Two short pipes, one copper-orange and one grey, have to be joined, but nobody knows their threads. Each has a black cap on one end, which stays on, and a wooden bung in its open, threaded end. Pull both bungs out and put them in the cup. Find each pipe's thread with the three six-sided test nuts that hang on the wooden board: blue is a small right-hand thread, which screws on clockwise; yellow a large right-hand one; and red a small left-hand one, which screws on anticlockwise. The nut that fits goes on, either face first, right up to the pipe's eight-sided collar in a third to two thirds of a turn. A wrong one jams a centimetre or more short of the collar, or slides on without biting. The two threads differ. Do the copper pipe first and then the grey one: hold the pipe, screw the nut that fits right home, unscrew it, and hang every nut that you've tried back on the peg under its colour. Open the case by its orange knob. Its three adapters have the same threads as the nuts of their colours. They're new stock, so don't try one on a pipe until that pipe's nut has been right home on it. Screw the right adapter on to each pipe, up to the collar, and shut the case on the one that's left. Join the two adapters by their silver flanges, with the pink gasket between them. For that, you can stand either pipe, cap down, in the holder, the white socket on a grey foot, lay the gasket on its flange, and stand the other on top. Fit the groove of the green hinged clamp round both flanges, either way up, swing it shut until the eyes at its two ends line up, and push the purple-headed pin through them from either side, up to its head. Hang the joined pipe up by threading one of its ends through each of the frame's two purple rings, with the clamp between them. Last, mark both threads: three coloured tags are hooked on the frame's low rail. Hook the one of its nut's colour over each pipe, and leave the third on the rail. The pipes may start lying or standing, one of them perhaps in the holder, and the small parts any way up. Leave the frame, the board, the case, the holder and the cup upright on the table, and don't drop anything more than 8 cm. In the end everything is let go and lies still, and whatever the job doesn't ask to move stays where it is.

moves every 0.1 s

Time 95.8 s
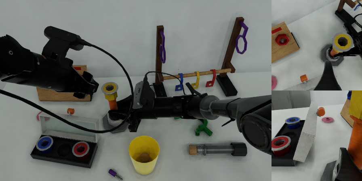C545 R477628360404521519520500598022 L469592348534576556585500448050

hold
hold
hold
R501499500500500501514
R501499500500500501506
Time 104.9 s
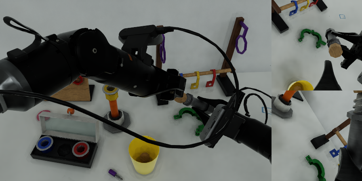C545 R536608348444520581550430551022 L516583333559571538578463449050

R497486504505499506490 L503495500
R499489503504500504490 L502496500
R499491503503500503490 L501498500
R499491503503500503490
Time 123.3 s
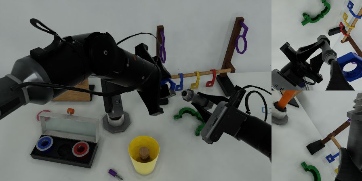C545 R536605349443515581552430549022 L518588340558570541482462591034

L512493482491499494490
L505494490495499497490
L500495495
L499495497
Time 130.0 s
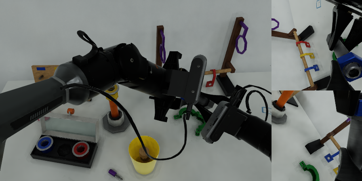C545 R536605349444515581552429548022 L528597342561570537474561426034

L500499499518520512490
L500500500500500500490
R498501498 L500500500500500500490
R498501498
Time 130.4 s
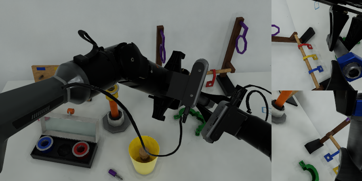C545 R536605349444515582552429548022 L528597343561570536466565432034

R498500499
R499500499
L498499500493492496490
L496498499486485492490
L496497499474472485490
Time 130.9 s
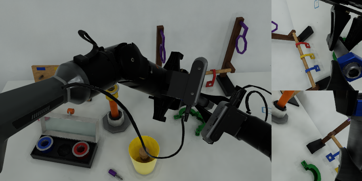C545 R536606349444516581552430550022 L528597342560571536470562428034

L496496499465461478490
L496496498461457476490
L496496498461456475490
L496496498461456475490
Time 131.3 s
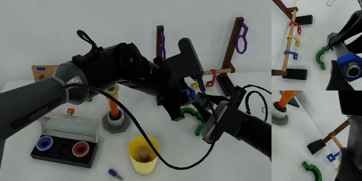C545 R536606349443515581553431550022 L527597342561571535527524407034

L496495498461456475490
L496495498460456475490
L496496498461456475490
L496496498461456475490
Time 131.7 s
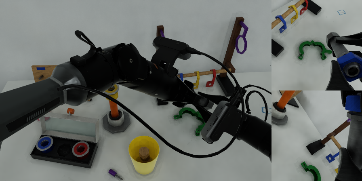C545 R536605349443515581552431549022 L528596341561571535569473433034

L496496498461456476490
L496496498462457477490
L495496498463458477490
L495496498467462479490
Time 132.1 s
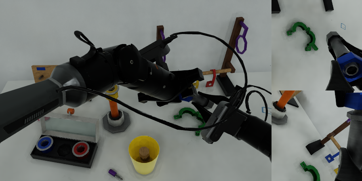C545 R536605349443514581552430549022 L528595341561570536577437492034

L495496499469465481490
L495496498474470484490
L495497498477473486490
L496497498481479489490
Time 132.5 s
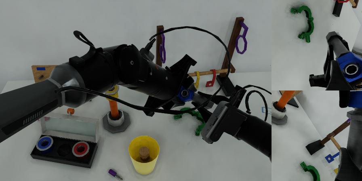C545 R536605349443514581552430549022 L528595341561570537559428538034

L496497498484482491490
L495497499489487493490
L496497498492491495490
L492494497496495498490
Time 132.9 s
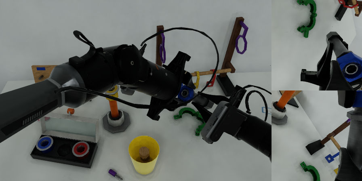C545 R536605349443514581552430549022 L528595341561570538546430555034

L488490495498498500490
L485488493
L484486491
L484486490
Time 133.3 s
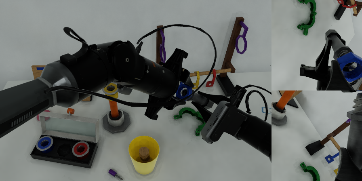C545 R536605349443514581552430549022 L526591339562569537545430556034

L483487491
L485492494
L488495496
L490498497
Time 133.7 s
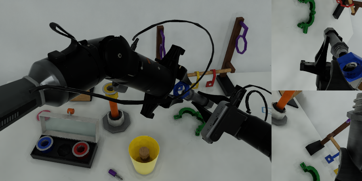C545 R536605349443514581552430549022 L524589338562569537545430556034

L491499497
L491499498
L491499498
L493499498
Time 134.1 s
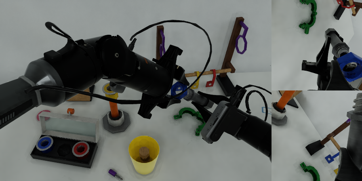C545 R536605349443514581552430549022 L523589337561570537545431556034

L496499499
L498499499
hold
hold
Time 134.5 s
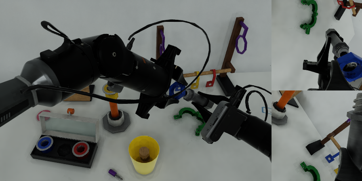C545 R536605349443514581552430549022 L522588337561570537546431556034

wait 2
L481506510508500507490
L461511519516500513490
L442514528523500519490
L433514533526500522490
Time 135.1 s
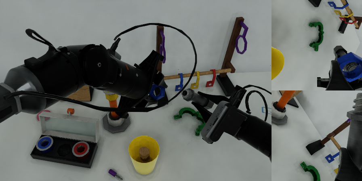C545 R536605349443514581552430549022 L508593342550573547557431545034

L429514533526501523490
L428513532526501523490
L427513530525501524490
L428513529524501524490
